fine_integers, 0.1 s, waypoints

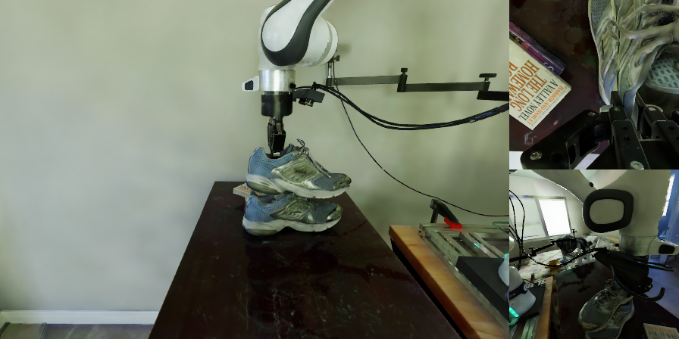R 466 -266 178, -1 4 -100, -16 99 4, 14. Camera 465 387 377, 8 -94 -33, -100 -8 0
46568,-26574,17819,2543,-31283,-624,1387

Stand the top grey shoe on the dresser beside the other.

46512,-26349,21058,2423,-31247,-592,32
